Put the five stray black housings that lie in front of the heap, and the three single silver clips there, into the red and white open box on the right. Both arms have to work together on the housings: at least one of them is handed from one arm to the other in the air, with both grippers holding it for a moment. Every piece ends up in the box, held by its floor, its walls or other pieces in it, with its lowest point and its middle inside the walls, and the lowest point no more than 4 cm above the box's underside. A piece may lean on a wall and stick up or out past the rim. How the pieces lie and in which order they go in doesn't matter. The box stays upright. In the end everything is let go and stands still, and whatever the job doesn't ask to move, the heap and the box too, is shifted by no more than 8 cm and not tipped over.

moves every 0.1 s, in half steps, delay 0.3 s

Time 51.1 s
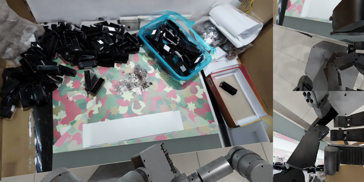C568 R537667239474578558596516521017e644626211 L523646236455577455541563566122e466618183

L500496500
L500494500
L496494514
L497494528
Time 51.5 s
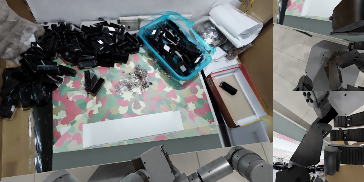C568 R537667239474578558596516521017e644626211 L523647235455576454540563566122e467618183

L492488549
L486482567
L479474578502494496500
L474468582507488495500
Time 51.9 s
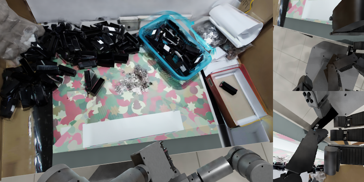C568 R537667239474578558596516521017e644626211 L522645239454576454540564566122e467617186

L460466582511476489500
L448466581516466482500
L443478572516462482500
L442488564516460482500
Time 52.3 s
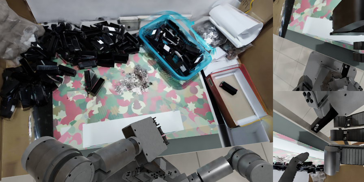C568 R537667239474578558596516521017e644626211 L517639256461579454537560571122e468614196

L439504561514460485500
L436518563512458487500
L438522565507456491500
L438522565505456494500
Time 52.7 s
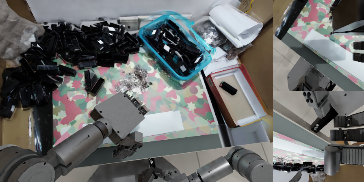C568 R537667239474578558596516521017e644626211 L505635272485589457522546586122e466617193

L444510566502456496500
L452498567498454498500
L458490564496456500500
L463486560496458502500
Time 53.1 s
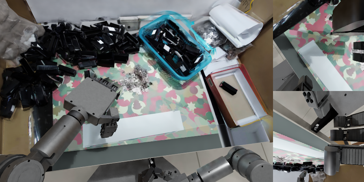C568 R537667239474578558596516521017e644626211 L491639286506591460494540591122e468617190

L472500547498468502500
L480516532498478502500e514482516
L490512515498490502500e503494510
L496500504
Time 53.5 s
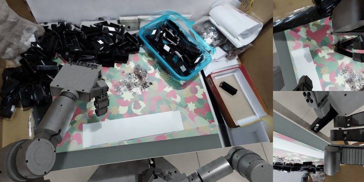C568 R537667239474578558596516521017e644626211 L483638300519590462466543584122e479609195

hold
hold
hold
hold
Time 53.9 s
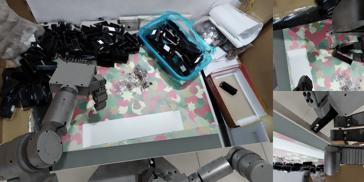C568 R537667239474578558596516521017e644626211 L481640302521590462459544580122e481607197

L504512504500496498500
L507524509500494498500
L505526507
L504526502
L500516502
L500506500
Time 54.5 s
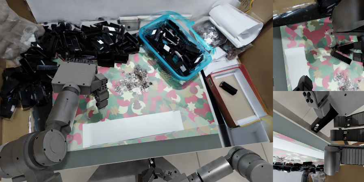C568 R537667239474578558596516521017e644626211 L482643304523590463458543580122e481607196

L500504500
L500504500
L500504500
L500504500
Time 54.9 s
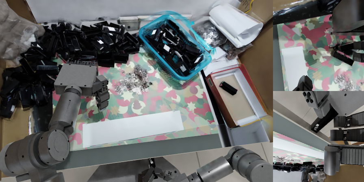C568 R537667239474578558596516521017e644626211 L482645304523590463458543580122e480608196

L493502489498508500500
L488502481496514500500
L484502478496516500500
L484500478496516500500
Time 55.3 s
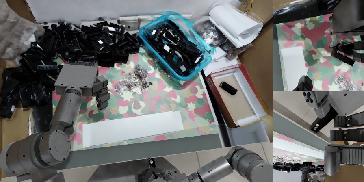C568 R537667239474578558596516521017e644626211 L482646304522590462459544580122e479609196

L488500482496512500500e486510502
L488498484496512502500e488508503
L488498482496512502500
L488498482498512500500
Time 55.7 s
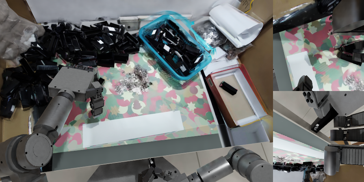C568 R537667239474578558596516521017e644626211 L479646299518589458468546583123e472614196

L490498485498512500500
L489500487496510502500
L489500487496510502500
L489498489498508500500
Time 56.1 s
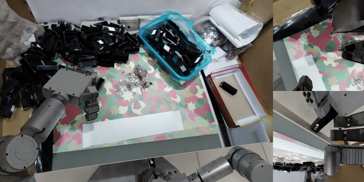C568 R537667239474578558596516521017e644626211 L476645295512588454477548585123e467616197

L491498491498508500500
L491500491498508502500
L493500491498506502500
L493500491498506500500
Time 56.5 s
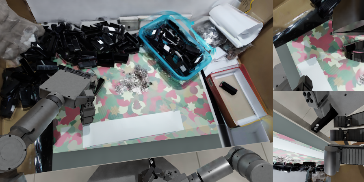C568 R537667239474578558596516521017e644626211 L474645293509587452482549585124e464617198

L493500493
L495500493498504500500
L495500493498506502500
L494500495
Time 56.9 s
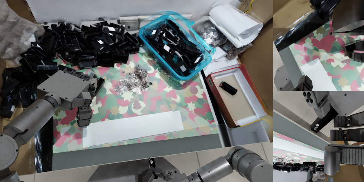C568 R537667239474578558596516521017e644626211 L473645291506587450486550585124e461618199

L496500496500502500500
L496500496500504500500
L496500496
L496500496498502500500
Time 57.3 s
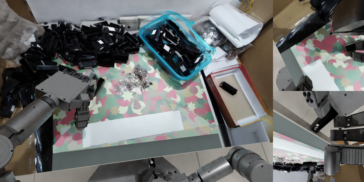C568 R537667239474578558596516521017e644626211 L472645290504586449488551585124e460618200

L496502498498504500500
L496502498
L496500496500502502500
L496500496
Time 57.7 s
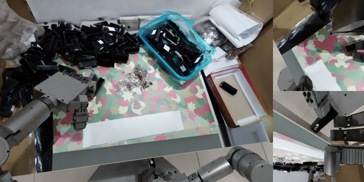C568 R537667239474578558596516521017e644626211 L471644290503586449490551585124e459619200

L496500496498504500500
L496502496
L496500496
L496500496500502500500
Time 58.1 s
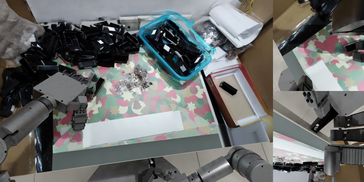C568 R537667239474578558596516521017e644626211 L471644289501586449492551585124e458619201

hold
hold
hold
hold
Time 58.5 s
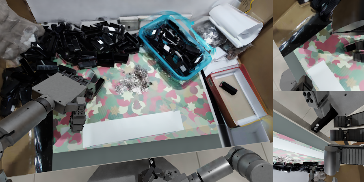C568 R537667239474578558596516521017e644626211 L470644288501586448493551585124e456619201

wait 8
R501500494 L500490500
R501498488 L500480500
R501488488 L496486514514498500460
R501478488 L491494529526498499460
R501466492 L490518535534494498475
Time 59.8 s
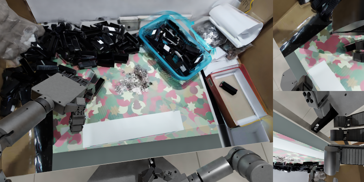C568 R537667239474577558596516521017e644626211 L470644287500585448493552585124e456619200

R500458496 L487536541542490499472
R504448504 L490540535540486501509
R505442513 L490534533540484501500
R515450528500504502500e497498506 L493520527536476500500
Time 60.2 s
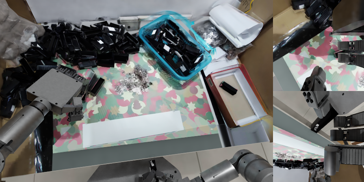C568 R536660237474577558596517521017e644626210 L467644295502595468490531594048e454622192

R528456539500510502500e508498501 L493510523530468499500
R548460556499524506500 L500498518524466501500
R566464570501536508500 L500488516518460500500
R576472575499544510500 L506482515512458499500
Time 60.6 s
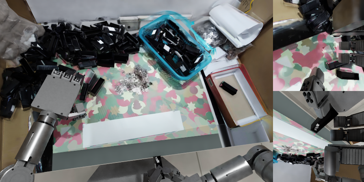C568 R539649241475577558597518518017e645626211 L466651302502600497475503597052e448625178

R579478580499546512500 L509480513508456497500
R579484584498546514500e547486455 L511480511507456495500
R576482587498546514500e541486462 L511482509506456497500e576466539
R572482593496544514500 L511496509504462496500e553470546
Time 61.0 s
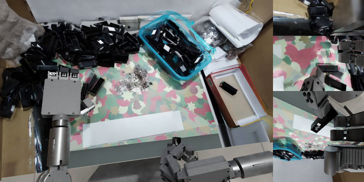C568 R554642257487576564596525490017e653625204 L466648305501599510447492584052e455623178

R569482599498542516500 L509510507502468496500
R569482597498542516500 L506508505500484498500
R572482595494542513500
R583482586493544511500e504496500
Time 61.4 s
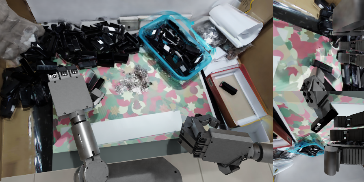C568 R571637278501576565584534459017e659623196 L468648307500599513424491564052e469617184

R594484577491544509500e503498494
R605488552487544505500
R611490533484546502500
R615496517482546498500
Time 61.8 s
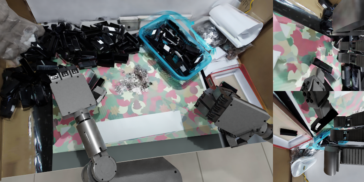C568 R588634297514580558562539432017e657623194 L469648307500599514421492561052e472615187

R616500505482544496500e458506479
R605508498484538496500e472502485
R593514495484534496500
R565528493488524499500
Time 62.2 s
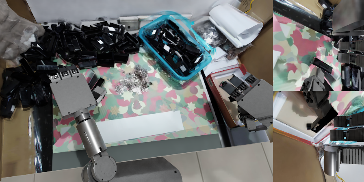C568 R612633304530587539534529410017e649624190 L469648307500599514421492561052e472615187

R543536495494514499500
R519522496496506500500
R502506498
hold
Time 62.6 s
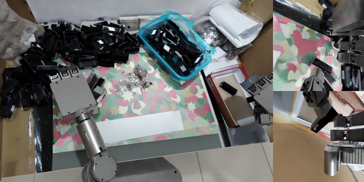C568 R630636303539589523514520403017e644625187 L469648307500599514421492561052e472615187

hold
hold
R500522498 L498518500502496500500
R500546498500502502500 L498534502
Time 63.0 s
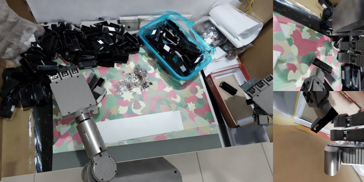C568 R631639302539589521512518402017e644624186 L469648307500599514421492561052e472615188

R500552498 L496534502
R500544498 L498534500
R500536498 L500528500
R500530500 L500522500
R498520500 L498516500
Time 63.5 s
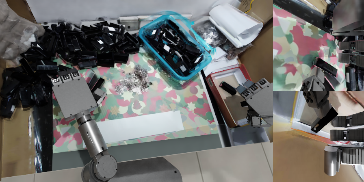C568 R631647302538590521511518402017e645624183 L468654308500599514420492560052e470615190

R498514500 L498510500
R500508500500500500523 L500510502500498502462
R500502498500500500523 L500512502500498502462
R500500500500500500508 L500510500500500500506
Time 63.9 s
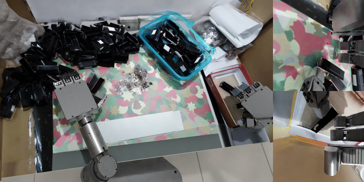C568 R631653302538590521511518402017e647623181 L468659308500599514420491560052e469616192

L500512500
R498492500 L500510500
R498484500 L500506500
R500466500e499502508 L500504500
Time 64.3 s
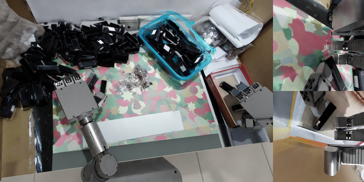C568 R631654302538590521511518402033e647623181 L468660308499599515420490559017e469615194

R500450500e497504512 L500504498
R502436500 L500498498
R502428500 L498490500
R455440507511498507518 L504474498500502500500
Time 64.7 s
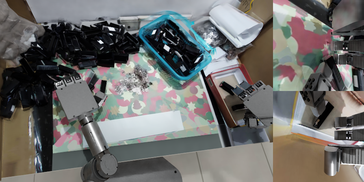C568 R631648302538590520511518402033e646623182 L468661309499599516420490559016e468615195

R408456512523496513518 L510456497502506498500
R388478511524496519507 L531456495507520493500
R386490511524496521500 L551462492511532489500
R386496513522492521500e508500485 L558476489511536489500
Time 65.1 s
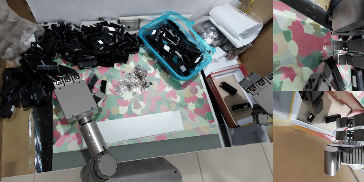C568 R624634303536589527512525404047e641625185 L468657308499599515420490560016e468616192

R383498517522490523500e543504509 L559486491511538489500
R389494523519484526500 L558484489509540489500
R392492528513478530500 L554476486509540491500
R424490531504480535500 L554468484509540491500
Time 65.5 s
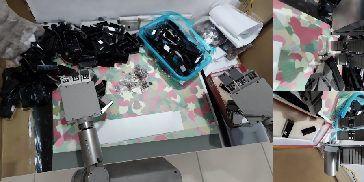C568 R599631306520587545511544411050e636625183 L479650307512597522436490576016e460620184

R454486533498480538500 L556464484507542491500
R474482529495490540500 L556464484505542493500
R489484523495500542500 L556462484505540494500
R486484515495506544500 L550466486505534494500
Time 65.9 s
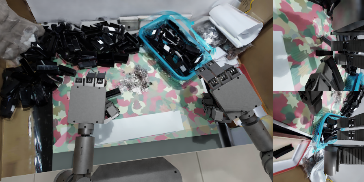C568 R578630312489585551511552415050e655624200 L492644303527594522461489592016e444624183

R485484510493510541500 L542470489505528494500
R472486501487512543500 L521484496502516498500
R460488493485514543500
R431490474476508533500
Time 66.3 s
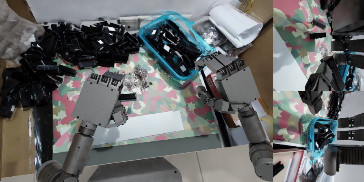C568 R575626316463580547494549413050e659622212 L504636300538591516488488598016e429623190

R408492461467504524500
R397496454464498516500
R393500449465492506500e395498454
R402500456469490505500e425494483
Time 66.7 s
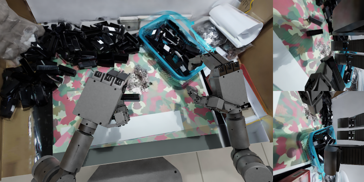C568 R564625313446574540476532408050e643627205 L506634300539591515492487599016e426622193

R412500462473488503500
R427504473480492502500
R438506483486494502500
R467504490494496499500
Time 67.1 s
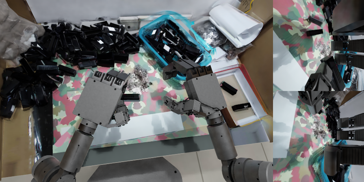C568 R543625303444581519480509402051e622627197 L506634300539591515492487599016e426622193

R492498497
hold
hold
hold
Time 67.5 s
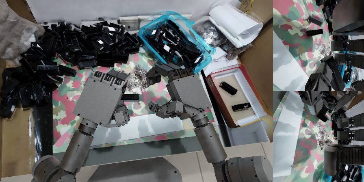C568 R532626300443582509484500401051e617626200 L506634300539591515492487599016e426622193

hold
R491508495514502502500
R483516490528502501500
R481522488535502494500
R483518490539504494500
R478516497523504495500
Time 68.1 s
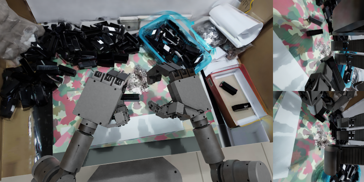C568 R531626300441579515483506402051e615626198 L506634300539591515492487599016e426622193

R470512503506500497500
R471508503
R477506503e468492494
R486504502e471492487
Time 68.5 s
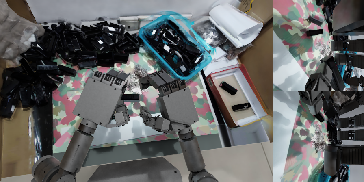C568 R526631298443576530482525405051e617626202 L506634300539591515492487599016e426622193

R490500501
R496500502500502500463
R500498504500500500463
R499500506
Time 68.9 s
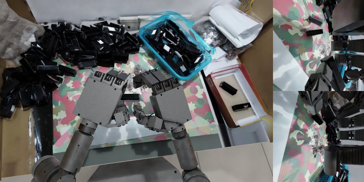C568 R521631299442576531482525405051e612625202 L506634300539591515492487599016e426622193

R499500506
Re491498491
Re491498491
hold
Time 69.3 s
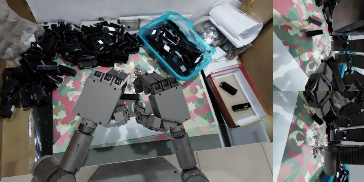C568 R521632299442576531482525405017e611624202 L506634300539591516492486599016e426622193

hold
hold
hold
L500500500500500500529
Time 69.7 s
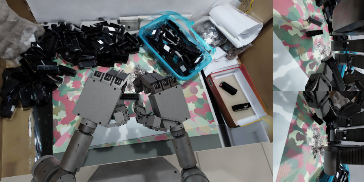C568 R521632299442576530483525405017e610624202 L506634300539591516492486599016e426622193

L500502500500500500529
L500502500500500500510
hold
hold
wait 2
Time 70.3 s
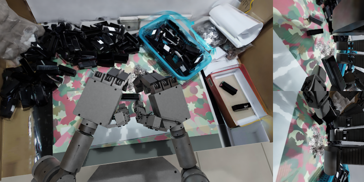C568 R521632300443576531482525405017e610624201 L506634300540591515493487599039e425622193

hold
R506498499 L492502499
R514496498 L486504500
R525492497 L477508503
R534490498 L470510503
R550490500500502498500 L459516509498488502508
R563492499498502496500 L452522519496478504508
R586496508499502492500 L463526522494470503500e562516471
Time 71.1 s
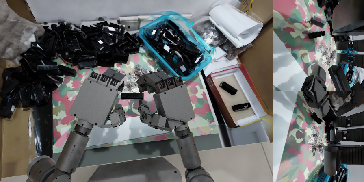C568 R525629299442575531482525405017e613625199 L502636300540591515493487599039e424621193

R603502514499504488500 L473526525491462505500e596514469
R613506515498506486500e537500458 L477524524489462505500
R617508518498508484500 L475524523487462507500
R621506518500508484500 L471518523483464508500
